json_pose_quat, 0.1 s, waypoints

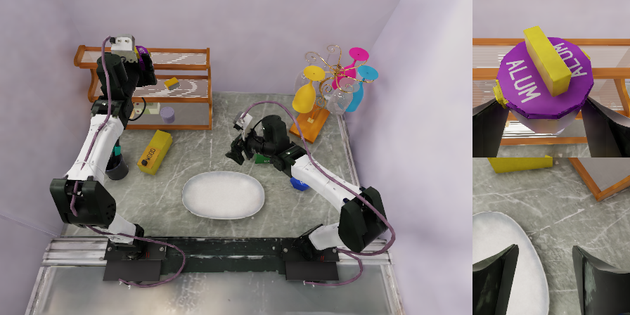R 315 -21 207, 42 81 -40, 89 -45 2, 61. L 508 290 368, 99 -1 -12, -1 -100 3, 78. Camera -156 5 976, 48 -4 -87, 0 -100 5
{"right": {"position": [0.315, -0.021, 0.207], "rotation": [0.281, -0.710, -0.440, -0.472], "gripper": 0.061}, "left": {"position": [0.508, 0.290, 0.368], "rotation": [0.012, 0.749, 0.006, 0.662], "gripper": 0.078}}

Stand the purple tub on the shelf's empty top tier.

{"right": {"position": [0.313, -0.021, 0.204], "rotation": [0.280, -0.715, -0.437, -0.468]}, "left": {"position": [0.515, 0.293, 0.352], "rotation": [0.006, 0.769, 0.014, 0.639], "gripper": 0.037}}
